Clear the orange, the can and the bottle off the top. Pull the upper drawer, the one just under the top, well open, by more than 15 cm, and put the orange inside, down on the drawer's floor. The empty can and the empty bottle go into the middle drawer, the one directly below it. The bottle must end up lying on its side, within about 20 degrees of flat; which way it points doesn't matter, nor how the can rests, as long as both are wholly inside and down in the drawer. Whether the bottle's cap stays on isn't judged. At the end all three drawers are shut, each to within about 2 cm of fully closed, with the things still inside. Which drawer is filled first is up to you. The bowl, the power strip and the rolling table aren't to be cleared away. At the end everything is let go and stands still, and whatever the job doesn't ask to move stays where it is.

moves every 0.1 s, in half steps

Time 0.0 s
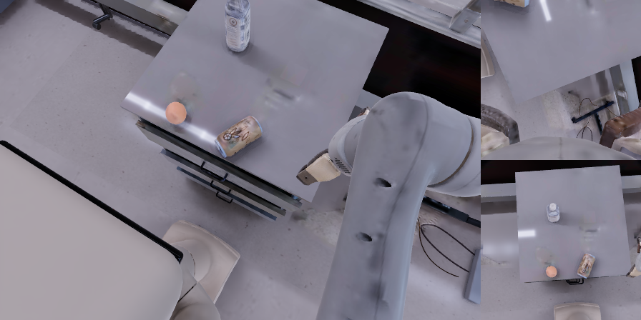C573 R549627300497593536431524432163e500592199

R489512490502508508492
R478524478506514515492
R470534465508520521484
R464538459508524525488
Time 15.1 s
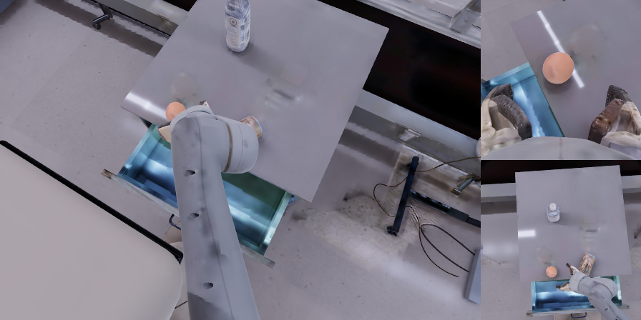C573 R467645323460574554419500441104e481591192

R477542528
R472546531
R471546529
R471546529
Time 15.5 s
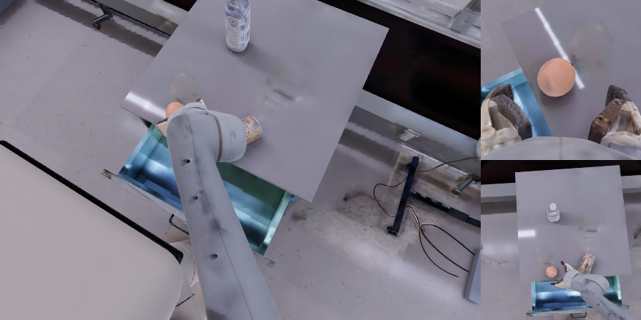C573 R463654329461574554419500441104e488591197

R474540527
R476536521
R480528517500498500494
R481526516500498500494
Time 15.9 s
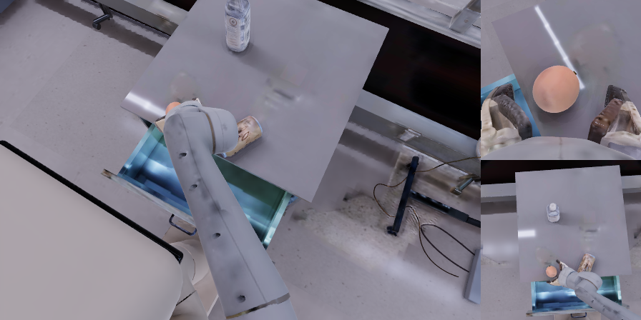C573 R459660334460574554419500441100e493592203

R489514509500500500460
R494506501500500500460
R497502499500500500460
R497502499500500500460
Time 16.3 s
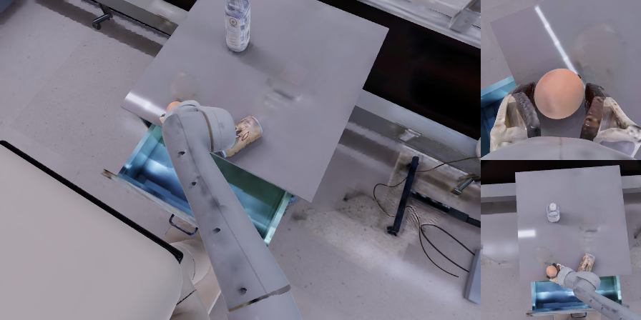C573 R458661335460574554419499441052e495592204

R497500499500500500460
R497500499500498500460
R498500501500498500460
R498500501500500500460
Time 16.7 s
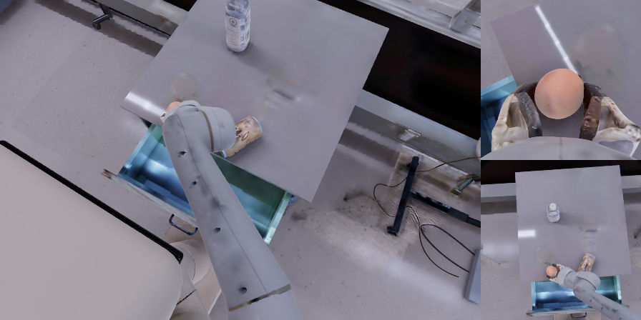C573 R458662335460574554419499441048e494592204

R500500500500500500460
R496474493
R494448485
R494434485
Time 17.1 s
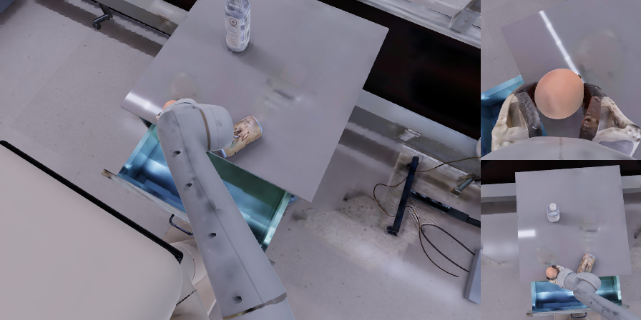C573 R456656332460574553420499440048e492592202

R495436487
R499460494
R504484500
R506498499
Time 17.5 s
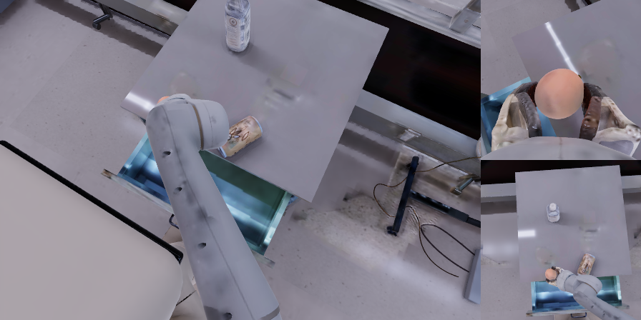C573 R455649331460574554420499440048e489591199

R504498500
R505498501
R505500501
hold
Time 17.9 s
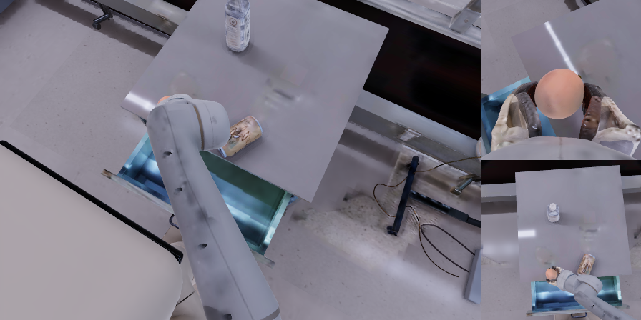C573 R456649331460574554420500441048e488591199

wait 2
R509500480502498499490
R518500459502496499490
R526502445501494497490
R529502439501494497490
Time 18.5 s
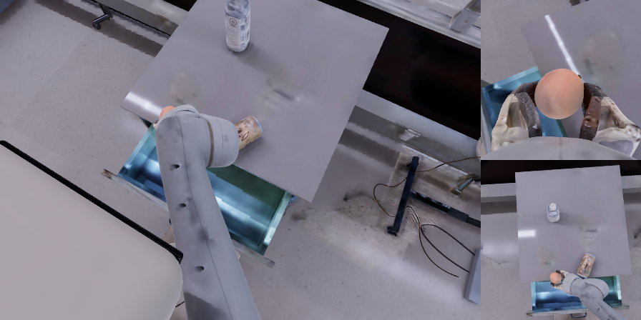C573 R459649323457574552423500436048e480590192

R532502437501496497490
R534502436501496497490
R532504437501494497490
R532504437501494497490
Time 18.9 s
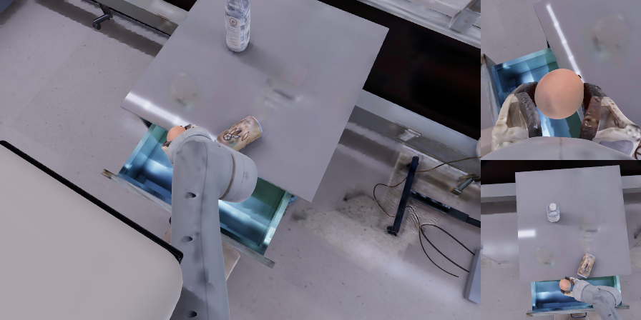C573 R465649310455574551427502432048e467590184

R532508439499494498490
R532512439501494497490
R531520442502492499490
R534526443501492497490
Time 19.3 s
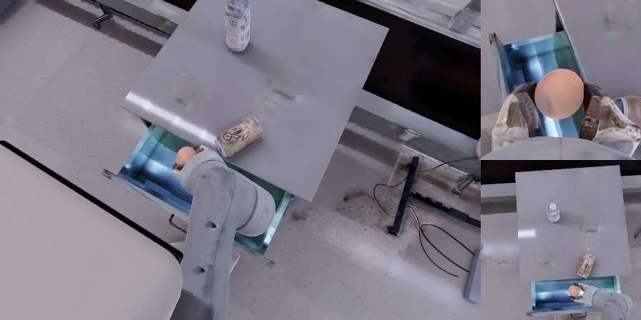C573 R471652298453574548431504428048e459590181

R532534448500492500490
R531540454500492500490
R530550461500492500490
R527554468502492499490
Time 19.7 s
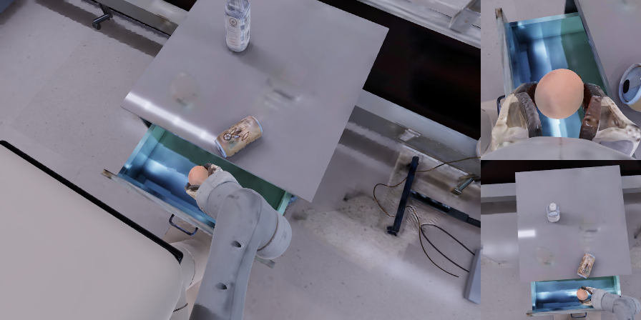C573 R477661289451574546437506423048e459590180

R525558476502492499490
R523562480501492502490
R525564483501492502490
R526564485500494500490
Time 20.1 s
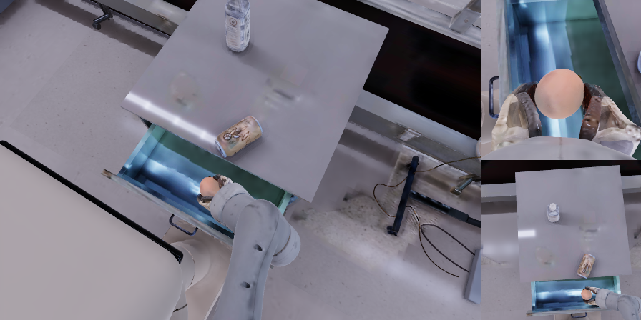C573 R482673285449574544441507420048e465590181

R529562485500492500490
R530560484501490502490
R533558485501490502490
R535558484501492502490
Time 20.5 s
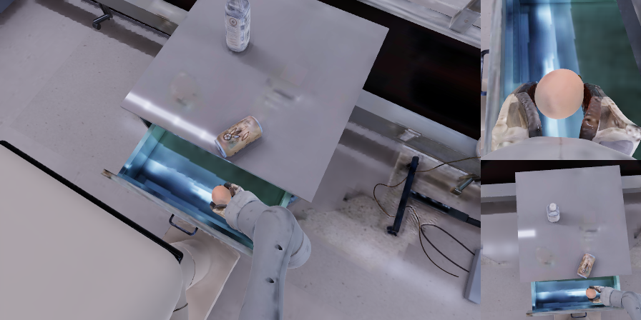C573 R489685282447574541446508416048e476591183

R528560488501494502490
R522566489
R512568493
R508566493
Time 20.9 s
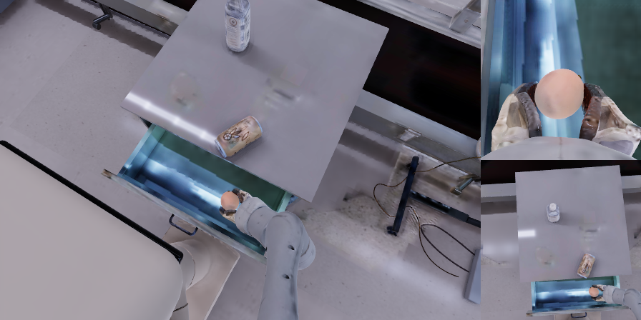C573 R494698280446573541447509415048e486593185

R501542497
R497536499
R496538500
R495540499
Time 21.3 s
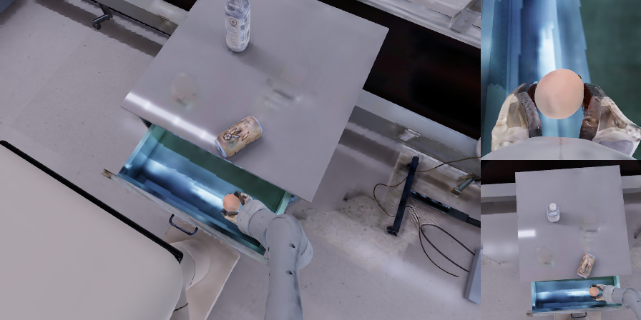C573 R494706280446573541447508415048e493595187

R495522499
R495518499
R496520500
R496520500
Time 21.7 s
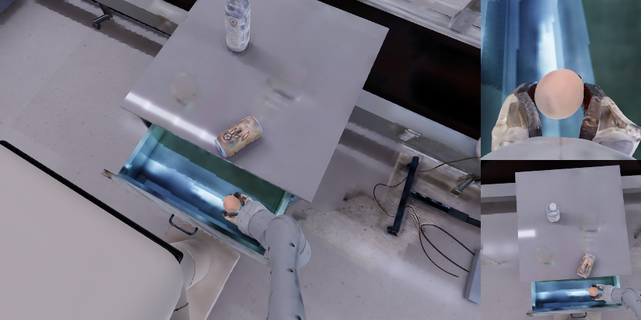C573 R494710280446573541447508415048e496596188

R494516501
R496510500
R496510500
R496510500
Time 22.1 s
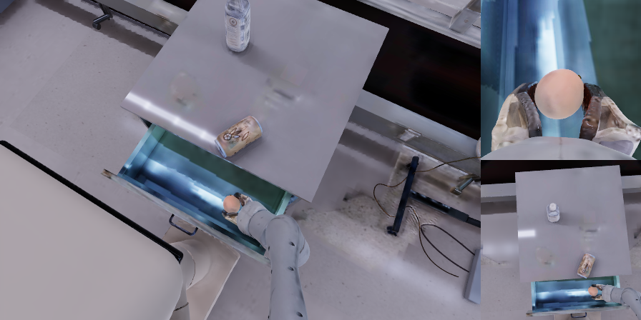C573 R494712280446573541447508415048e498597188

R495512499
R496510500
R496510500
R496506500500496500535
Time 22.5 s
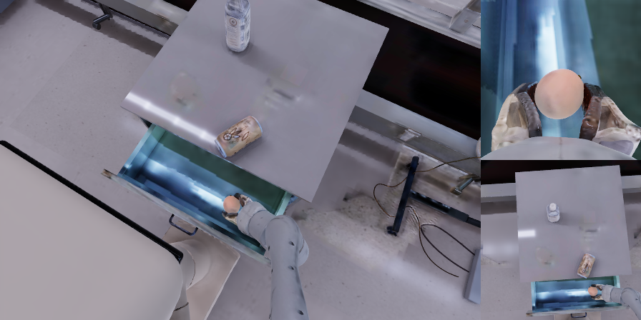C573 R494714280446573541448508415050e499598189

R496502500500496500535
R496500500500498500529
R497500499500498500510
hold
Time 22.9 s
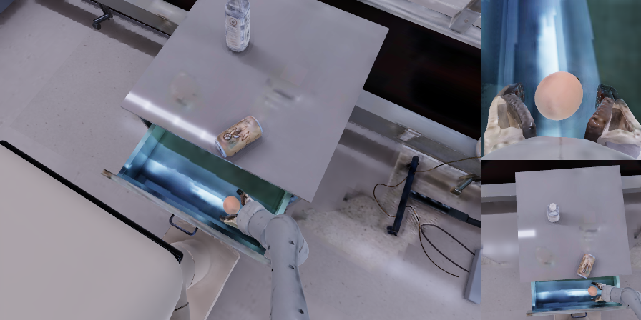C573 R494714280445573540448508415081e499598189

hold
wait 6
R501478497
R504456495
R512424488
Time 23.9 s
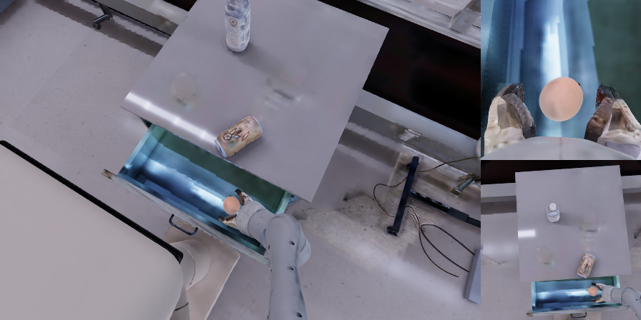C573 R493708279444573539450507414081e494596187

R512404481
R508406463503516501482
R502416448505526504482
R497442437505528504471
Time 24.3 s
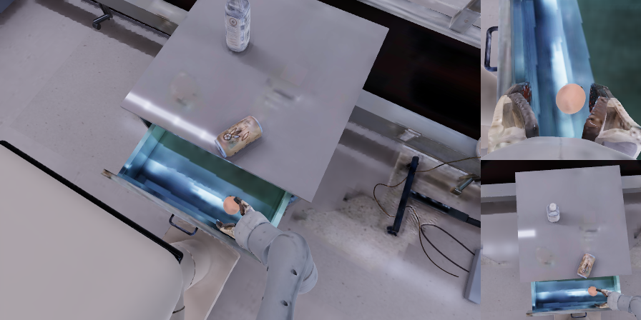C573 R493690271446570546441508419061e474592180

R494460439503528505480
R490470436502528508472
R490474436504526507481
R491486433505526509475
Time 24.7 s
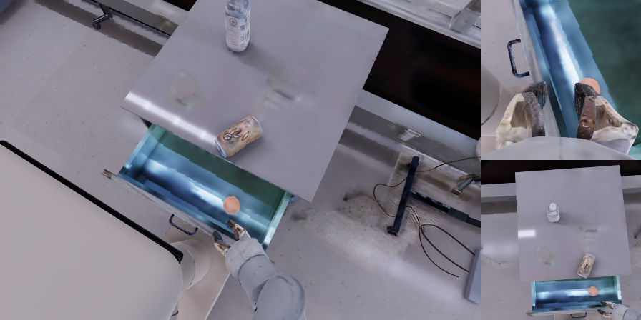C573 R490684259451566557428506431026e453590177

R491492433506528510484
R491506433504528511486
R491514433504528511493
R491530442504524511489
